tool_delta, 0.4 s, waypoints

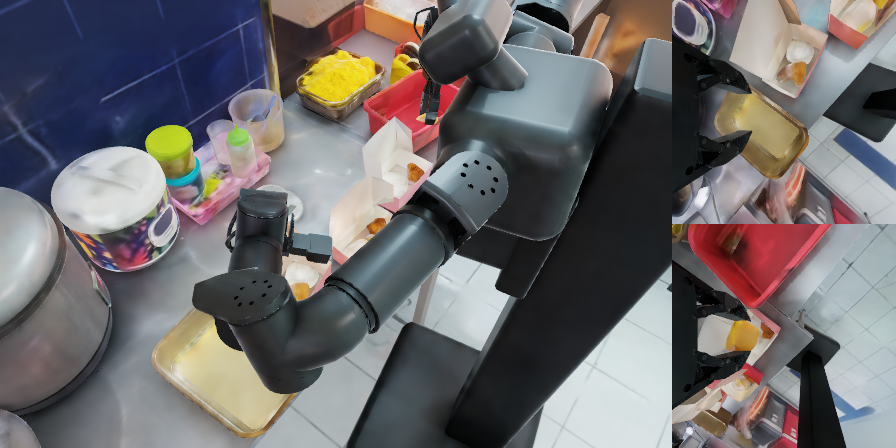R 257 927 1131, -10 92 -37, 6 -37 -93, 53. L -167 925 544, -18 98 -7, 1 -7 -100, 67. Camera 1132, 0 78 63, 100 0 0

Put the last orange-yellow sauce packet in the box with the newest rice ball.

R512556495492508499497 L499500500499500500501
